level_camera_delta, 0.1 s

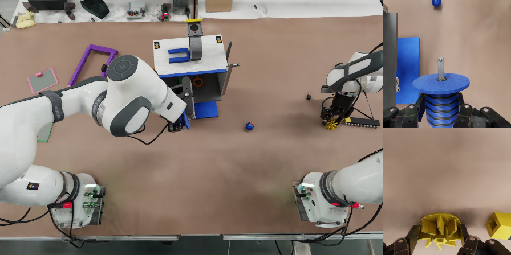R 691 921 362, 4 86 -50, 100 0 9, 61. L -50 675 276, 25 97 3, 10 0 -99, 45. Camera 935, -1 94 35, 100 1 0

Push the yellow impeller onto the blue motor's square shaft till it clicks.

R501497499500500499460 L500500500500500500460
